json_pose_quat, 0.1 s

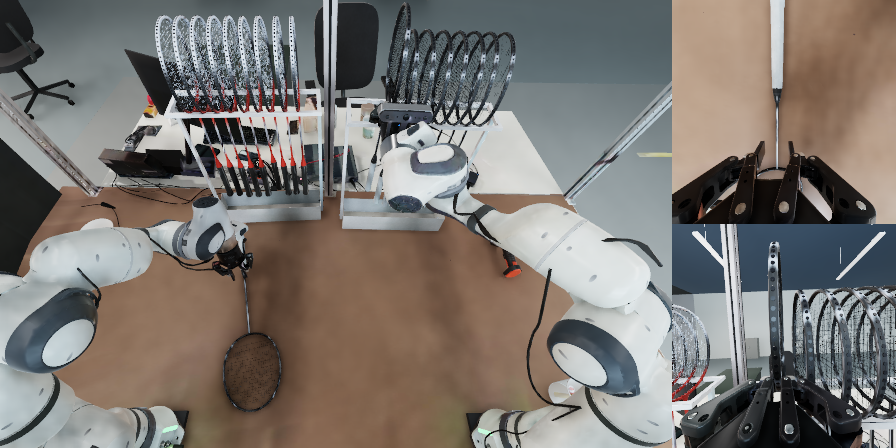R 753 -153 660, 100 -1 8, -1 -100 -2, 10. L 472 335 126, -18 -8 -98, 30 -95 2, 41. Camera 6 8 1116, 58 -2 -81, 1 -100 3
{"right": {"position": [0.753, -0.153, 0.660], "rotation": [0.003, -0.677, 0.009, -0.736], "gripper": 0.010}, "left": {"position": [0.472, 0.335, 0.126], "rotation": [0.024, 0.984, 0.149, -0.093], "gripper": 0.041}}

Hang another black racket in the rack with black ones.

{"right": {"position": [0.762, -0.149, 0.620], "rotation": [-0.001, -0.701, 0.005, -0.713], "gripper": 0.000}, "left": {"position": [0.465, 0.340, 0.069], "rotation": [0.014, 0.987, 0.124, -0.097], "gripper": 0.040}}
